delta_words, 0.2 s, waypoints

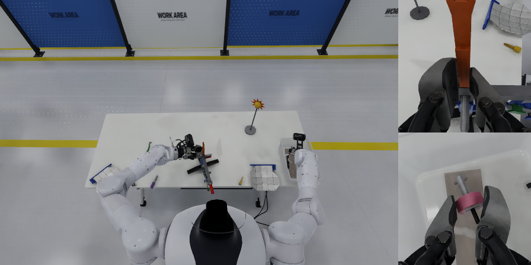R 582 1255 683, 13 74 66, 98 0 -20, 28. L -16 1109 601, 93 28 23, 25 -1 -97, 11. Camera 1335, -2 84 55, 100 3 0

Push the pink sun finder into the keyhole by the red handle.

R up 6 away 1 tipaway 0 close 28 L right 0 close 11
